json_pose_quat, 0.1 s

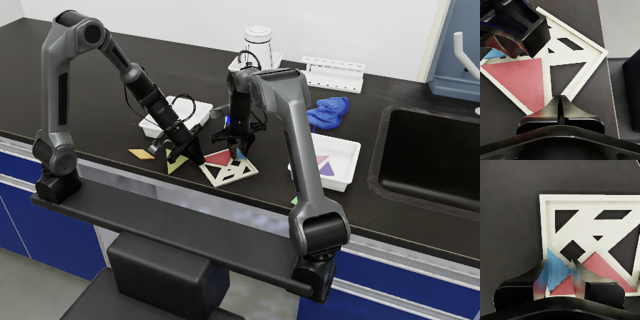R 336 -4 23, -4 2 -100, -77 64 4, 27. L 265 83 23, 3 -58 -81, -100 0 -4, 0. Camera -515 -365 730, 72 30 -62, 39 -92 0
{"right": {"position": [0.336, -0.004, 0.023], "rotation": [0.013, 0.425, -0.905, -0.017], "gripper": 0.027}, "left": {"position": [0.265, 0.083, 0.023], "rotation": [0.203, 0.667, -0.679, 0.229], "gripper": 0.000}}

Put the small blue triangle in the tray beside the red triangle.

{"right": {"position": [0.337, 0.001, 0.018], "rotation": [0.010, 0.427, -0.904, -0.018], "gripper": 0.024}, "left": {"position": [0.264, 0.085, 0.019], "rotation": [0.199, 0.670, -0.679, 0.223]}}
